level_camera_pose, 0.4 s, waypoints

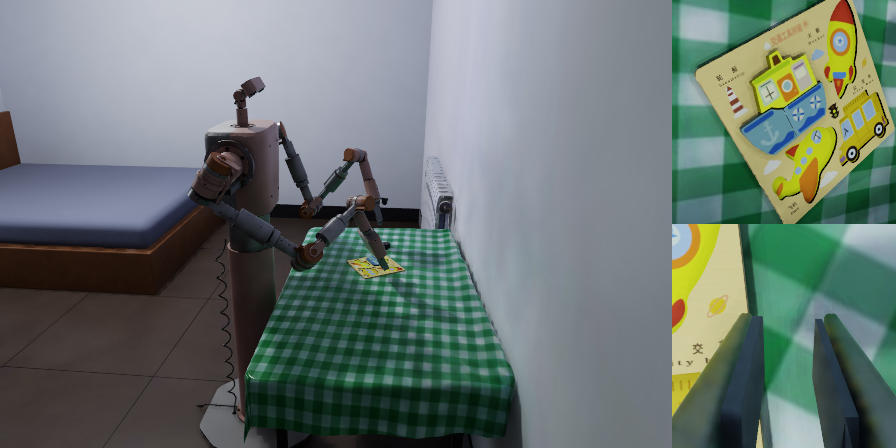R 185 813 1763, 43 90 11, 28 -2 -96, 15. L 182 708 1992, 24 82 -52, -9 -51 -85, 78. Camera 863, 0 34 94, 100 0 0
R546703691543590511528498404015 L545677748524582448491449415078

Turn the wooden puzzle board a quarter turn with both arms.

R546705690542590511528498404000 L546677748
